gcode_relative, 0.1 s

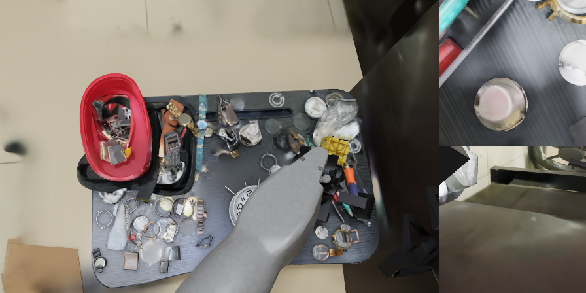R 440 -250 222, 93 -1 -37, 37 1 93, 89. L 483 -133 55, -16 -31 -94, -88 47 0, 45. Camera 405 158 806, 28 -13 -95, -12 -99 10

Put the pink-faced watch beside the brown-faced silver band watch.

T2 G91 G1 X-1.0 Y-5.2 Z-7.0 A0.1 B0.0 C0.6 S46.4
